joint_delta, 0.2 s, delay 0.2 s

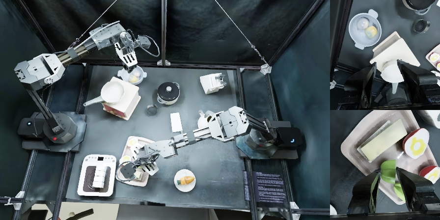R joints 14 39 -17 -2 53 -26, -138 78 29, -5 24 -97, 74 66 12, 29. L joints 40 10 -8 -1 88 8, 257 161 220, -1 -1 -100, -86 -52 1, 42. Camera -320 -19 1040, 41 0 -91, 3 -100 2

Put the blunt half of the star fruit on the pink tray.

R506507496496505502515 L500500500500500500499
